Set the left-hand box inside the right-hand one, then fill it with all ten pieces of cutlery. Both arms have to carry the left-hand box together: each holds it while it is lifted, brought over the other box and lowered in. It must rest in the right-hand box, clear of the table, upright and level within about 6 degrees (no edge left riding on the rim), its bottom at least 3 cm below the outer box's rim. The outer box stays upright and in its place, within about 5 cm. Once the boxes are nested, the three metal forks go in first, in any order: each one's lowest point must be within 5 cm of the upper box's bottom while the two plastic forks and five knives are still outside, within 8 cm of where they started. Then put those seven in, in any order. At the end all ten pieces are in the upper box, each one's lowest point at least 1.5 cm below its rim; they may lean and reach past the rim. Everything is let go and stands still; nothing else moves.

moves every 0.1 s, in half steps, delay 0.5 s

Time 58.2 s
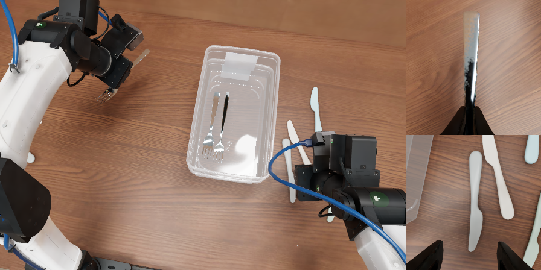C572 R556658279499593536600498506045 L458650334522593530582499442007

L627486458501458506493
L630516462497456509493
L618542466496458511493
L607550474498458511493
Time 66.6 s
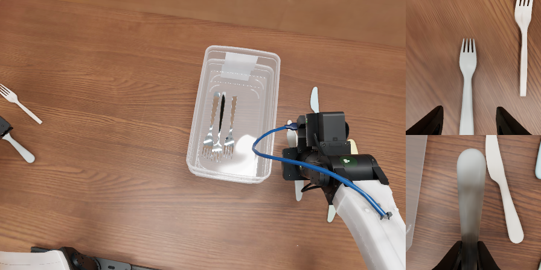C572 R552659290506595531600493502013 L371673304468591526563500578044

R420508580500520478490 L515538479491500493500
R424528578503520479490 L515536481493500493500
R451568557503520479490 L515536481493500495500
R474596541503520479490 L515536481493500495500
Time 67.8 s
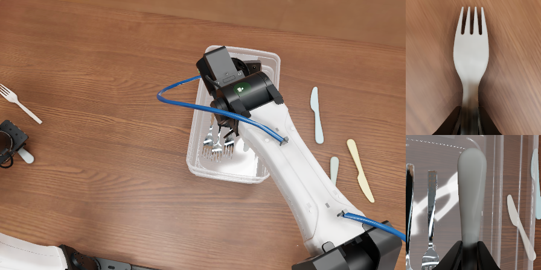C572 R526655313533588535594469487014 L370687303471593522563501578015

R521534492493502493490 L528422510
R519534493493502493490 L550386522
R519534491493502493490 L568372541512500508490
R519534491493502493490 L573370561519498515490
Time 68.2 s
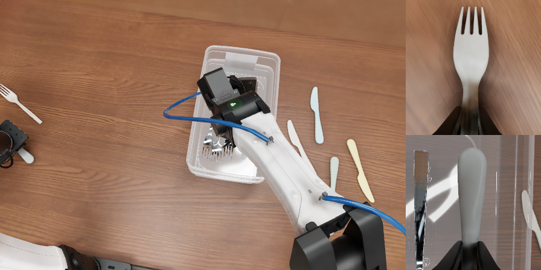C572 R527665312534588534594468487013 L370687303471593522563501578015

R517528493495502495490 L555398550519494515490
R512516498 L534422533516490511490
R510506500 L506440521514488512490
R506500501 L493446519512490512490
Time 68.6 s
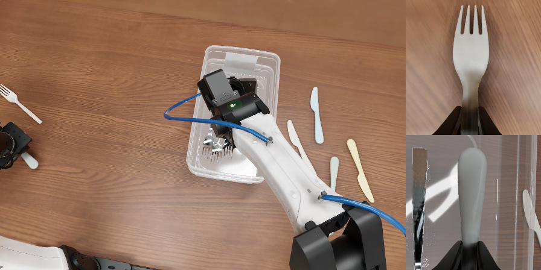C572 R527666311535588533594468487014 L381680300478596515565503576015

L487448518512492512490
L487448518514494512490
L489452518512496510490
L489452518512496510490
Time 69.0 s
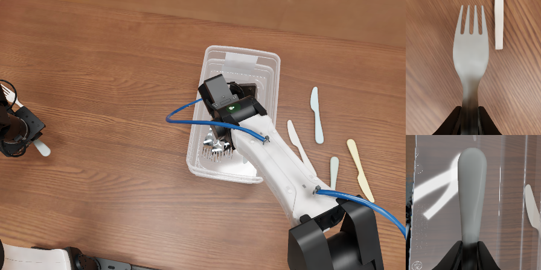C572 R529670310537588531593465487014 L390673304477596517566502576015

L490458516512496508490
L495474509507498507490
L498490502
hold
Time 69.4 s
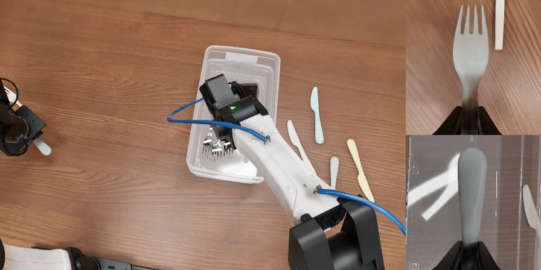C572 R529670310537587531593465487014 L390672305475595518564502577015

hold
hold
R500498500500500500520 L516494501500504500490
R500496500500500500520 L535488502500508502490
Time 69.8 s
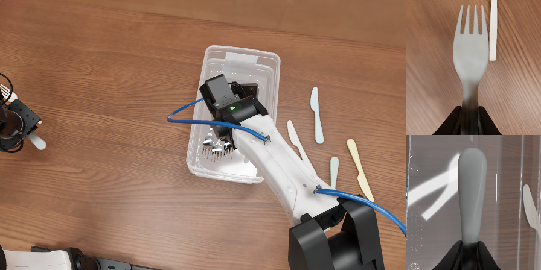C572 R529670310537587531593465487014 L389666307471593522563501578015

R498478500500500500516 L576470504501518504490
R496458501 L608458502499524508490
R489408506 L630452501500528510490
R480362515507498507500 L636452500500528510490
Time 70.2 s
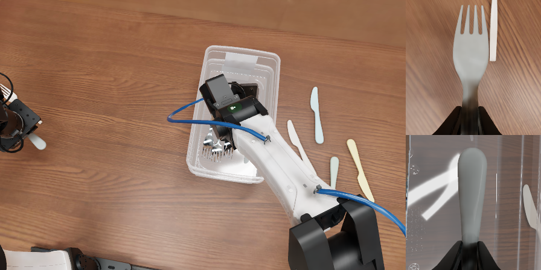C572 R529670310537587531593465487017 L389666307471593522563502578015

R479336520511494518500 L632452500500526512490
R484334515513490528500 L631446506502526512490
R510358498512488536505 L629442509504524513490
R534376486511486541505 L630440511504524513490
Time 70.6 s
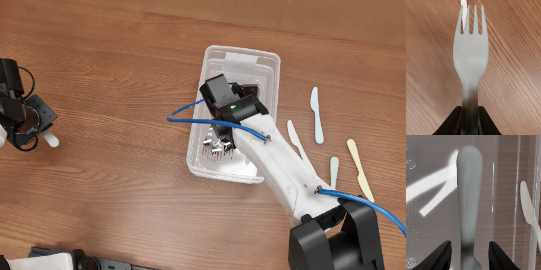C572 R530666309539588527592463489032 L406659308471592526574504567015

R569416464509482541505 L630446511504524513490
R591452448505478540500 L630456515500524514490
R597500439502470536505 L630470513496524515490
R590530442499462533500 L634474516498524514490
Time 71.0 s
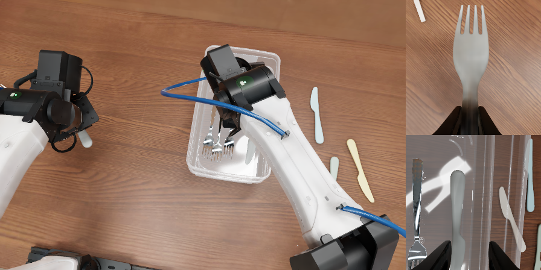C572 R530645311532590530595470489034 L431650308472591531586509550015

R572562445498448525500 L636484516500524514490
R559580452499436516500 L640492515500526514490
R538580459500434512500 L640506515499526516490
R525570467504436510500 L644516514499528516490
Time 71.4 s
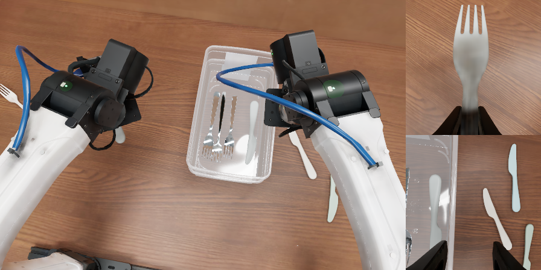C572 R549637306515592535599488489040 L456639309474589538593514533015

R507540483508448509505 L634530514499528516490
R496518490507458507505 L624538514497526517490
R486498498509472507500 L589566511497526519490
R482492501507482507500 L563594512497528519490
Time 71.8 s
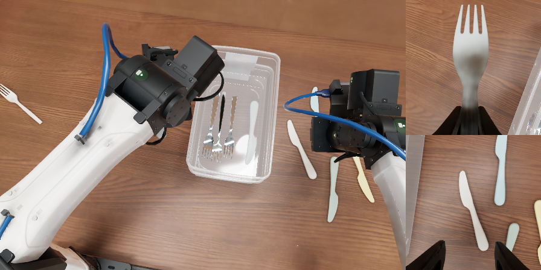C572 R567653298502595532600496507042 L481633310476587543597519516015

R482490501505488507500 L526626508493528521490
R484486503505492507500 L496654501486526527490
R484488503505494507500 L475650494478516526490
R487488504505494507500 L468626491475508518490
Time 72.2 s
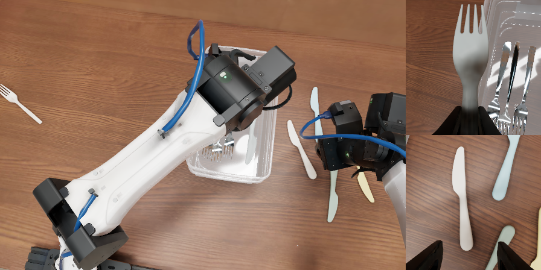C572 R570660295495594532596497526046 L504636311480586548597523501015

R488488502505496507500 L475598494478504512490
R492488501505498505500 L477592494478502512490
R494490501 L479576493482502511490
R498492500 L483562493486502511490
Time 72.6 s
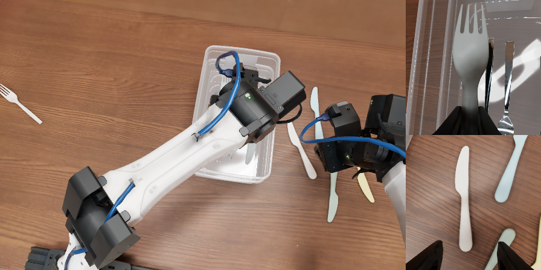C572 R570660295493594532596497529046 L508655313480585549595528490015

L483552495487502508490
L483550495487502508490
L483550495488502510490
L483548495488500510490
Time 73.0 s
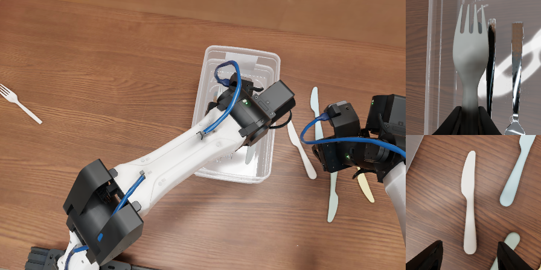C572 R568659295490593534595499531046 L507661312480587545595529488015

L485540496489500508490
L491528495493500505490
L495512497
hold
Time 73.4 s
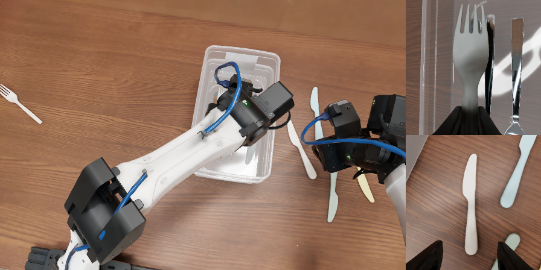C572 R568659295489593535595500531046 L507663312479587544595529487015

hold
hold
R498522502 L500498500500500500518
R495542505 L500496500500500500518
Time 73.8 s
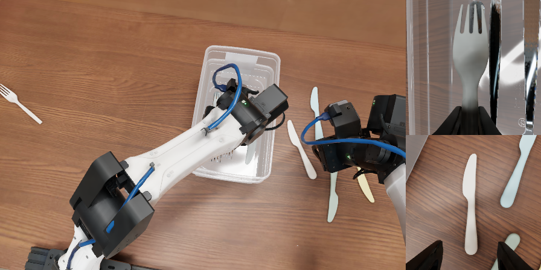C572 R568659295489593535595500531046 L505668312476589540594532485015

R489586510 L504476499500500500515
R484622513 L506456499
R481638509488502502500 L517404503503496493500
R476636504484502503500 L526360508506490485500
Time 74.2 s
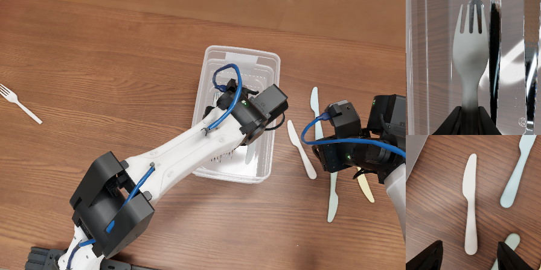C572 R568659296489593535595499531046 L505668312476589540594532485017

R479600506488502500500 L520344511510482472500
R484572503490502500500 L508352513510474464500
R488546498490502500500 L465394512506468464500
R489534498492502499500 L434428517506464463500
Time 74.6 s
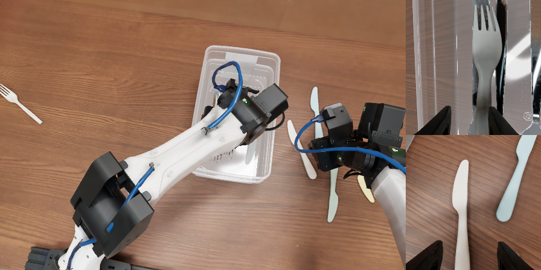C572 R568673299490591540595497530046 L504663310473589537593535484032

R489526496492502499500 L387460515504464463505
R489526496492500499500 L358462510506464461505
R489526494492500499500 L340466502507464468500
R489526496492500499500 L342480502504468477500
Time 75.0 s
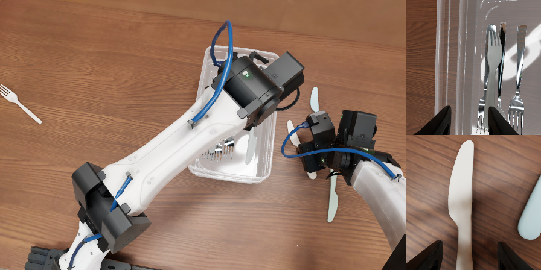C572 R567684300490592538595498530046 L504641312480591537597524493032

R491520495494500499460 L350500503504472487500
R498510498496500501460 L353512504503474491500
R500502500498500500477 L351512507503474495500
R500502502500500500488 L349508509505474495500
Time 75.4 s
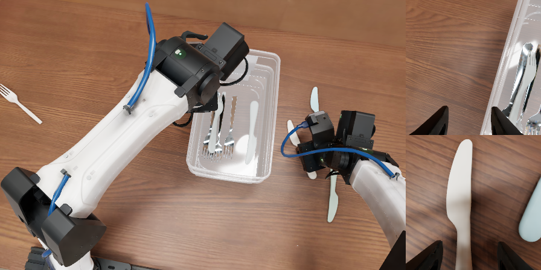C572 R567684300490592537595498530046 L481640317487593535598508516036

R500502502500500500488 L350506511506474497505
R500502502500500500488 L349508509506474497505
R500482500 L352508511508476497500
R500464500 L352510511506476499500
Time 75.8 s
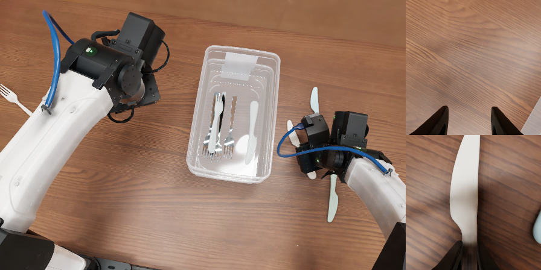C572 R566687300490593535595499530014 L454645319484594531593504536036

R501414504 L354514512506476499500
R502366512 L355524516502476500500
R505320528516500497490 L355534518500476498505
R506300537522500496490 L354528524502476498505
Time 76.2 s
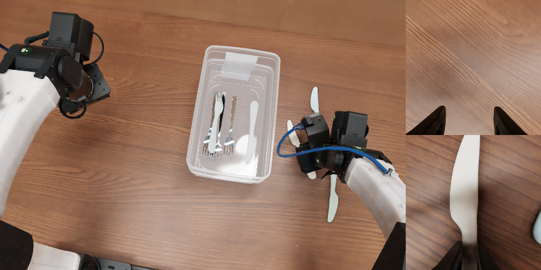C572 R566687300490593535595499530014 L426650322479594528584503554040

R505320532522500496490 L370508532508480501500
R504348524518500497490 L386498533511482502500
R502388514514500498490 L424490529509488503500
R502414510514500498490 L448486527509492503500
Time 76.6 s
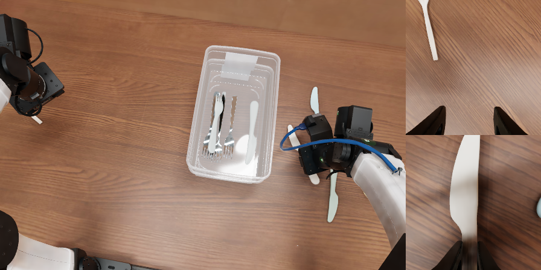C572 R565675297489596526595503530014 L399657323475594522573504568042

R501440506512500498490 L473480523509498503500
R501452504512500498490 L487476520509500503500
R501458504512500498490 L493476517509502503500
R500460502510500498490 L493476517508502501500
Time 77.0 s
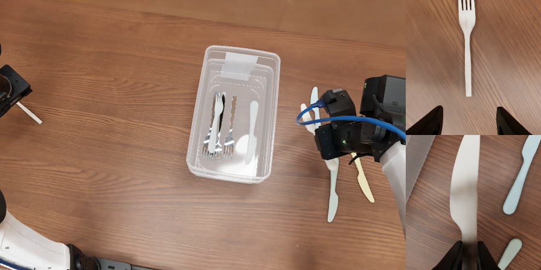C572 R566654300490595530596501530014 L379662325472594518563504578044

R500460502510500498490 L493476517508502501500
R500460502512500498490 L493476517508500501500
R501464504512500498490 L496482513506500501500
R498474502508500499490 L499490506
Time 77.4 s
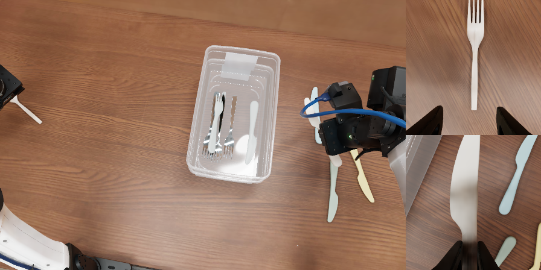C572 R566651301490595530596501529014 L377663326472594518562504578044

R500488502 L500496502
L500496502
hold
hold
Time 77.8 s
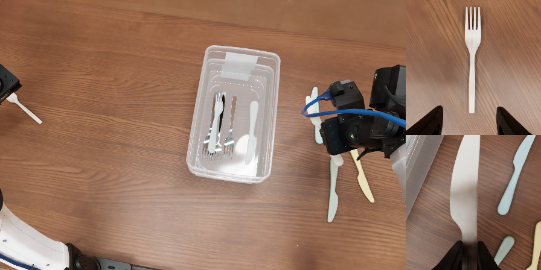C572 R566647301490594533596499529014 L375660327471593521562502578044

hold
hold
hold
hold
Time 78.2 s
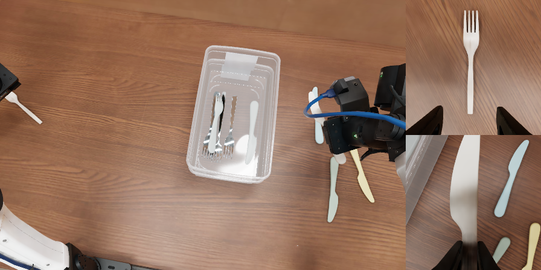C572 R566646301491593535596499529014 L375660328471593521562501578044

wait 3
R482490501498504500490 L494520501
R466478504498508500490 L488540504
R426454517502518500490 L475586508
R399436527504528499490 L470636501493500497500
R373444529504538499490 L474656492487500494500
R368460534502546500490 L482646489485502494500
R376502533496552501490 L490604491489502496500
R386530535494554499490 L495572493493504497500
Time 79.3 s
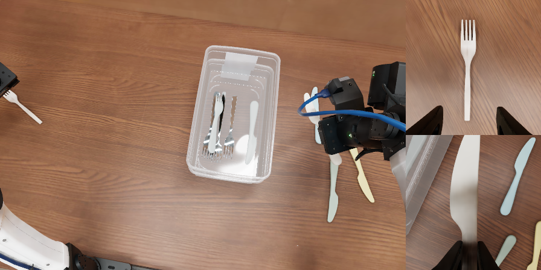C572 R560643301491594533596499528014 L373661332468591526562498579044

R421570527496554499490 L500546488493504497500
R449594523498552498490 L504534485493502497500
R486626514497546496490 L505528483493502497500
R507658505493538493490 L505526483493502497500
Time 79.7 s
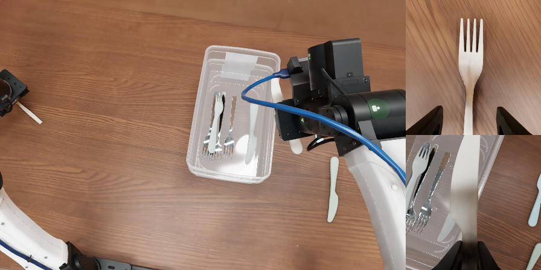C572 R534632305494592538598499517014 L368682333469592523561500579044

R514664498490526491490 L505526483493502497500
R515654491490516491490 L505526483493502497500
R512616490491508493490 L506524485493502497460
R511588490491504493490 L505516491496502499460
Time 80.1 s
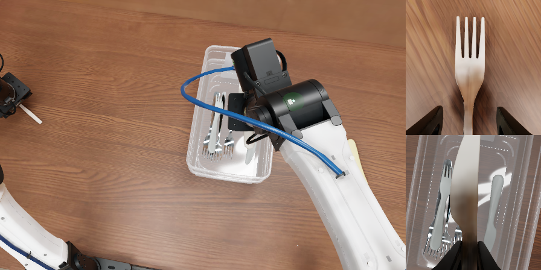C572 R521642308500592539600502496014 L367685334470592523561500579044

R509558494493502493490 L503506495498500500478
R507542495495502495490 L502504498500500500492
R507536495495502495490 L501504496500500500492
R509534494495502495490 L503504495500500500492
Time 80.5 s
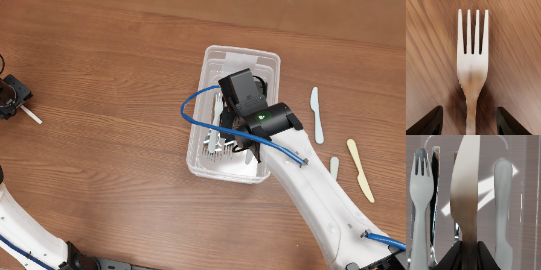C572 R522663308505593538599501486014 L367687332471593522562501579023

R509532494495502495490 L503484495
R507532495495502495490 L505462495
R508526497495502495490 L529424493
R506518497 L550386496
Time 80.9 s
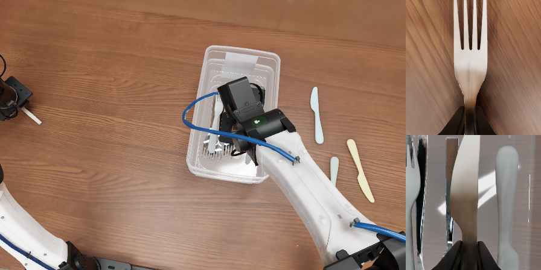C572 R522666308505593537599501486014 L367687332471593522562501578009

R502508500 L568372507509498505492
L585366522517498507492
L572388520518496509492
L550418508513494508492
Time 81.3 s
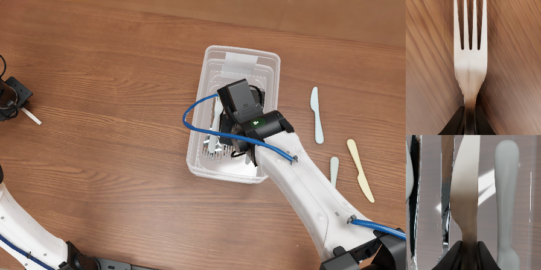C572 R522669308506593535599499485014 L369687330473594518562503578009

L522448496507492507492
L505462495505492505492
L502462498505492507492
L502460502507494507492
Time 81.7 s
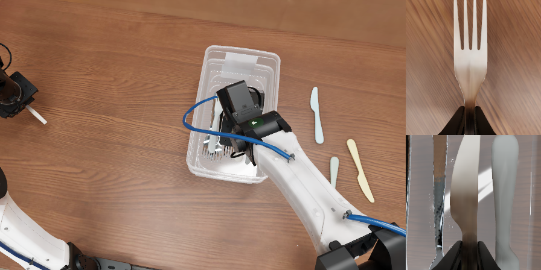C572 R523670307507593535599498485014 L382673330475595519565502576009

L502460502507494507492
L502460502507496507492
L500464502507498505492
L500474502505498503492
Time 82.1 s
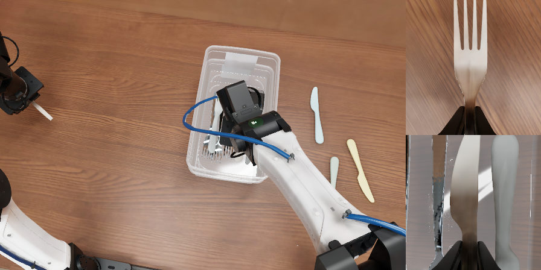C572 R523670307508593535599498485014 L384672329474595519563501577009

L500488500
hold
hold
hold
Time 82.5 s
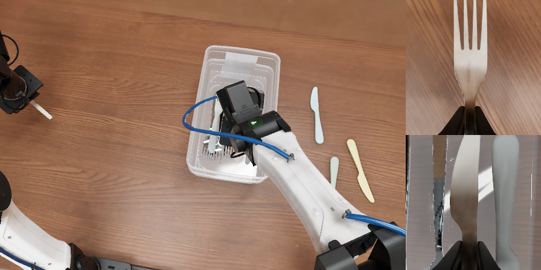C572 R523670307507593535599498485014 L384668330472594521562501578009

hold
hold
hold
hold
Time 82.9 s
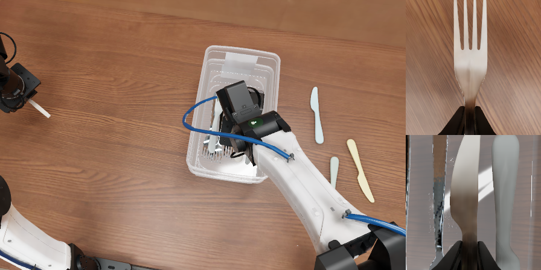C572 R523670307507593535599498485014 L384667329471593521561501579009

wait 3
R500498500500500500520 L518492501500504500492
R500496500500500500520 L536486498500508500492
R498478500500500500515 L582466492502518502492
R498458500 L617452484502524502492
R495410505 L644448474500530500492
R491366510 L648452473498530500492
R492338515509498505500 L645460470496528501492
R496330515513498504500 L643464472496528501492
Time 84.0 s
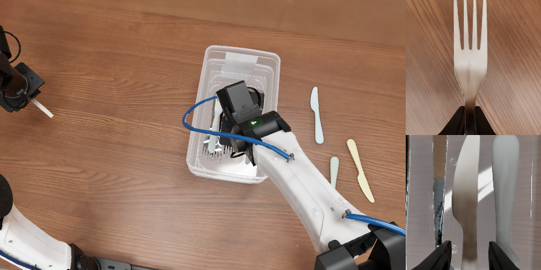C572 R523670307508594534599497485032 L390665330472593523565501576009

R521354517511498504505 L641462472498526500492
R546384519511496504505 L640456477500526500492
R589432522507494503505 L639444485504526499492
R628464525502494502500 L640436491508526499492
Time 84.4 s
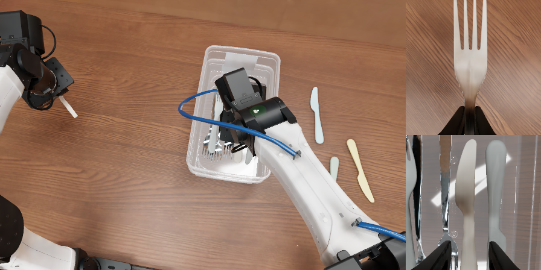C572 R522656307509595530599495485032 L416653327477593529579501561009

R648486524500492502500 L643440492508524499492
R646496522502488502500 L645450492506524499492
R635520518502482502505 L647472492502524502492
R626542511500478502505 L649496493498524502492
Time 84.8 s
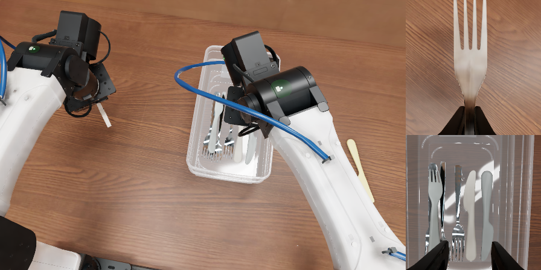C572 R527637310508593535599497485037 L442647321483594529590503543009

R615566507498474502500 L651514491497526505492
R609580508498474502500 L653518493497526505492
R590586503494474503500 L647526492497526505492
R573588502492476503500 L643532494499524504492
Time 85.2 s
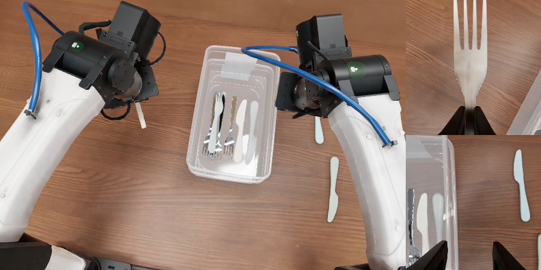C572 R553639316509593535598497482040 L469634318491593537597499525009

R546566498494480503500 L611560498497524505492
R530544497497484505500 L585584500497524505492
R515522493499488504500 L543620505497524505492
R507512495499490504500 L514656500491526510492
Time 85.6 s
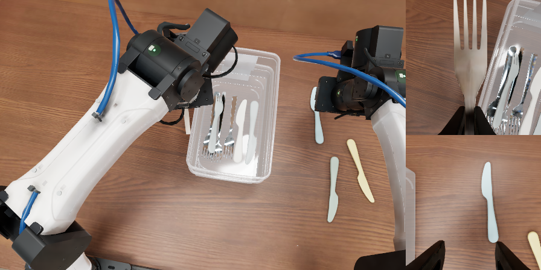C572 R573650320508592537599497488042 L496633314498593537600500507009

R505510491497494505500 L492662487488520514492
R505508491497496505500 L489630486491514510492
R505508491499496504500 L490584489495508505492
R505506493499496504500 L490560491494506503492
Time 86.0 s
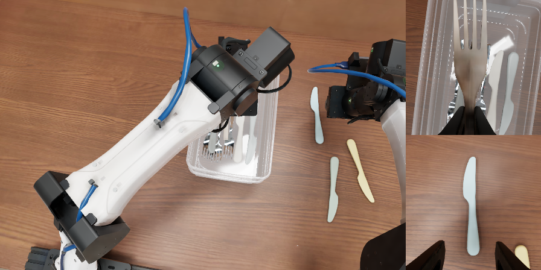C572 R579658321505593536600497494042 L513640315506591541600496494009

R505506491 L493536493496504501492
R503502495 L495526493
R499504496 L493518493
L495514495
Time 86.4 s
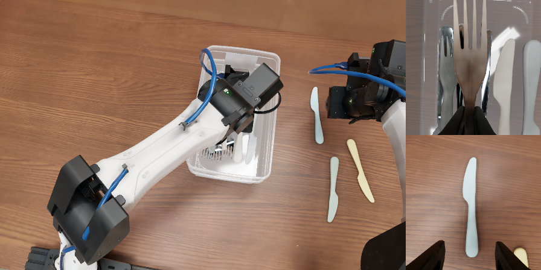C572 R579658321504593536600497496042 L513664314503593537599502488009

L495514495
L495514495
L495512495
L496506499
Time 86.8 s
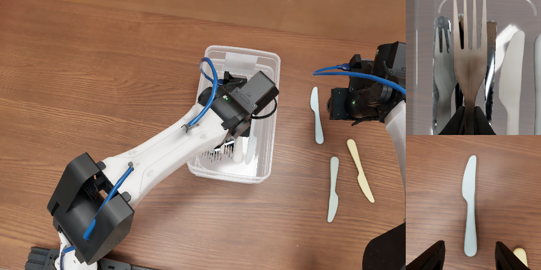C572 R580659320503593536600498497042 L512666314503593537599502487009

hold
hold
hold
hold
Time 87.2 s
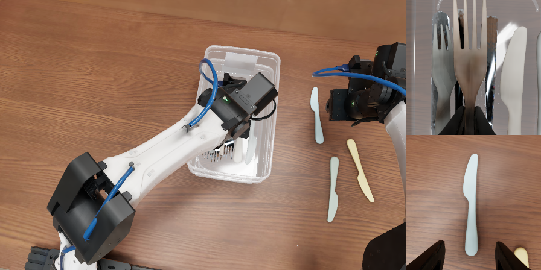C572 R579659320502593536600499497042 L512668313503593536599502486009

R501518504 L500496500500500500524
R499538506 L500494500500500500524
R496582513 L502474500500500500517
R495620517498504500500 L504454499
